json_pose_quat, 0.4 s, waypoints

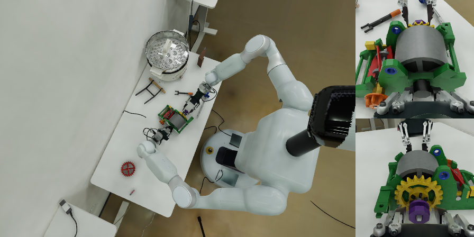R 470 -135 53, 30 81 -50, 93 -37 -5, 48. L 527 16 51, -22 -67 -71, -93 37 -7, 28. Camera 390 213 1336, 9 -21 -97, -93 -37 0
{"right": {"position": [0.470, -0.135, 0.053], "rotation": [0.298, -0.725, -0.474, -0.400], "gripper": 0.048}, "left": {"position": [0.527, 0.016, 0.051], "rotation": [0.298, 0.506, -0.773, 0.239], "gripper": 0.028}}

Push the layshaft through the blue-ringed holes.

{"right": {"position": [0.463, -0.151, 0.058], "rotation": [0.297, -0.725, -0.475, -0.400], "gripper": 0.049}, "left": {"position": [0.527, 0.016, 0.050], "rotation": [0.298, 0.508, -0.772, 0.240], "gripper": 0.000}}
